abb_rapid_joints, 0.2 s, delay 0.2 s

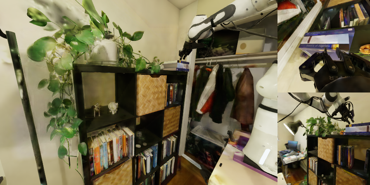R joints -15 -14 -6 -111 -16 136 2, 580 -269 121, 51 -38 -77, 34 91 -22, 37. Camera 66 683 -46, 77 -61 -19, -61 -79 2
MoveAbsJ [-15.0,-14.2,-6.4,-110.9,-16.2,136.1,2.1], vmax, fine, tool0;
g_MoveTo 37.4;

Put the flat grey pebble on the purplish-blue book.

MoveAbsJ [-15.0,-20.9,-5.6,-118.4,-17.4,136.4,3.5], vmax, fine, tool0;
g_MoveTo 37.3;
